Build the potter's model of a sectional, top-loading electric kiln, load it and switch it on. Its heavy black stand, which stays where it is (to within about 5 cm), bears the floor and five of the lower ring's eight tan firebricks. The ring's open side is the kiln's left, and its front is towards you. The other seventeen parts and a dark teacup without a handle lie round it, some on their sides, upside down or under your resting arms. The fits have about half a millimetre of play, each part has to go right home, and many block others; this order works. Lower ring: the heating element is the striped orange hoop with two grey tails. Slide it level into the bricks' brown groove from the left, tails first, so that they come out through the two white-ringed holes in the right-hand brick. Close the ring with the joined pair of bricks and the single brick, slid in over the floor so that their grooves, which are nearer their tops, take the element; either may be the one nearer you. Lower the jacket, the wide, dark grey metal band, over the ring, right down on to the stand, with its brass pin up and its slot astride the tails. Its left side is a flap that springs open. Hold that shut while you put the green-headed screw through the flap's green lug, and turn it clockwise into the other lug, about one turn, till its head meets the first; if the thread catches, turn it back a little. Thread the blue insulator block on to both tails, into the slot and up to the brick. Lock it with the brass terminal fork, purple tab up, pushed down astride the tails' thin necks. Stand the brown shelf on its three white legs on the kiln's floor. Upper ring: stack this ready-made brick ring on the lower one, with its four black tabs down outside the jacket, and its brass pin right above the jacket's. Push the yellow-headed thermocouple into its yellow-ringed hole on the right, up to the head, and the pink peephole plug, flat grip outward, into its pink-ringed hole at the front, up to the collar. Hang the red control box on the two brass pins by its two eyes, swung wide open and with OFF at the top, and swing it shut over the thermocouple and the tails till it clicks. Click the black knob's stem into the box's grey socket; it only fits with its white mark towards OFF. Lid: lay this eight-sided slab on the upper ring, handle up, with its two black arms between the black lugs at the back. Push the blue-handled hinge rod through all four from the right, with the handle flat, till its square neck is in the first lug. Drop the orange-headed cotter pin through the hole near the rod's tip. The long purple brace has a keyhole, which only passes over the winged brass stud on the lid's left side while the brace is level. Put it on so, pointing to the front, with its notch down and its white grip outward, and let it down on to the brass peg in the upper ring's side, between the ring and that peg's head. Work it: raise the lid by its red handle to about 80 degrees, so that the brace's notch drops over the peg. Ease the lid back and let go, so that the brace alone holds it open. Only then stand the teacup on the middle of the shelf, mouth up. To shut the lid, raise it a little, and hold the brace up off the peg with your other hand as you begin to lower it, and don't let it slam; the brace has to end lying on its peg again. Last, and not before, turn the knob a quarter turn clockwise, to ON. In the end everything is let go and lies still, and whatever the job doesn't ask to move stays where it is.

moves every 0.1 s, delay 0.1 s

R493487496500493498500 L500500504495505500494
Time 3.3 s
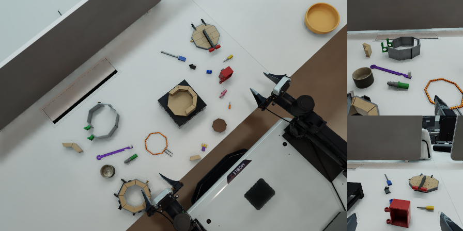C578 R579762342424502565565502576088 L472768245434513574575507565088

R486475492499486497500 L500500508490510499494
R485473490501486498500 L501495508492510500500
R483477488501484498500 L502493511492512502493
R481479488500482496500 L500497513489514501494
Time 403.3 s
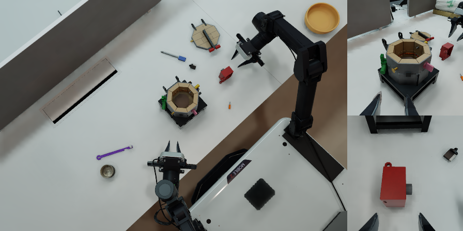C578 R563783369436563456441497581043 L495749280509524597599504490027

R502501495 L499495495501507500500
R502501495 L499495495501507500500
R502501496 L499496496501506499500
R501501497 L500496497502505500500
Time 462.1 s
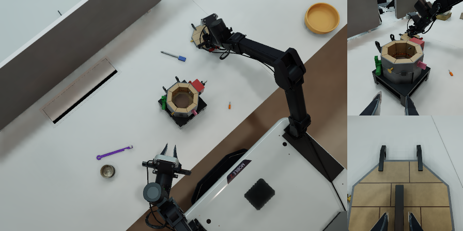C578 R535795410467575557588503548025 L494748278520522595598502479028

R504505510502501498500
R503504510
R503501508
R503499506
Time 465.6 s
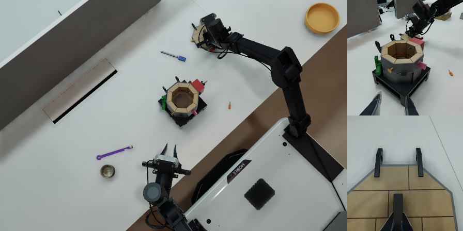C578 R535797412469575559588500547009 L494748278520522595598502479028

R500501499500500500492
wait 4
R500486498
R500470497
R496457483499499500492
R489446472500498501492
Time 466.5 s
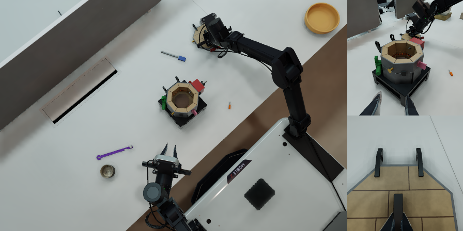C578 R535794410470577557588499547009 L494748278520522595598502479028

R484444463501497502492
R484449459500497501492
R487453457500498501492
R488454457500498501492
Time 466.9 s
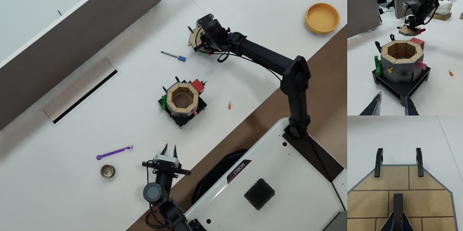C578 R529777396467577555586500551009 L494748278520522595598502479028

R487455455500498501492
R486457454500498501492
R488465458
R491473464500499501492
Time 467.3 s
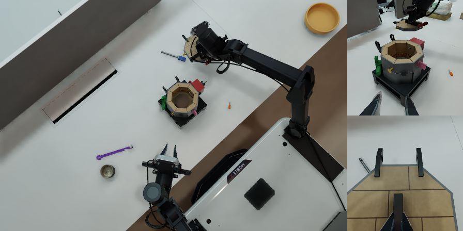C578 R523762379465577553583500555009 L494748278520522595598502479028

R493476469501499501492
R496481481
R495481480502500501492
R492480473501499501492
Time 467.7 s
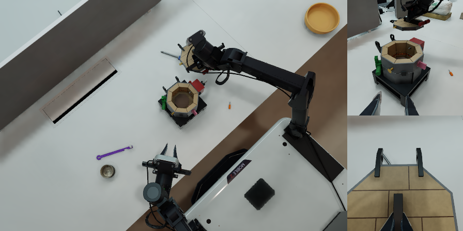C578 R519757367464578551582500557009 L494748278520522595598502479028

R491479468
R493484477501499502492
R495488478
R494489474502500501492
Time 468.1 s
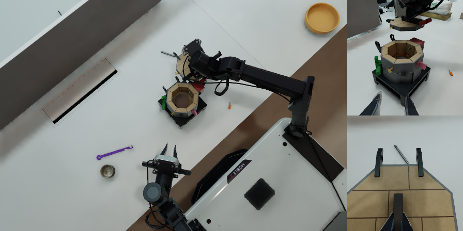C578 R515753356462578550580500560009 L494748278520522595598502479028

R490487466502498502492
R492489475
R494491479
R493493475502500501492
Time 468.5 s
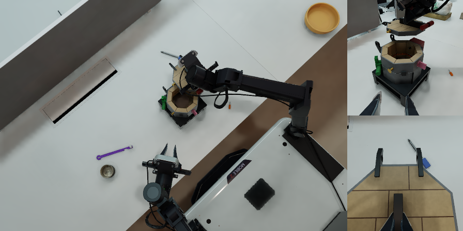C578 R511751344460577550578501562009 L494748278520522595598502479028

R490495468502499501492
R492497476
R495498484502500502492
R496498487502500502492
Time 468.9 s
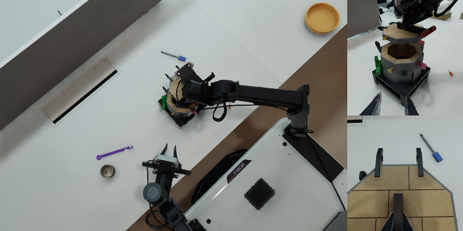C578 R508751334458577548576501565009 L494748278520522595598502479028

R495498485
R494496485
R495497491502501502492
R498499496
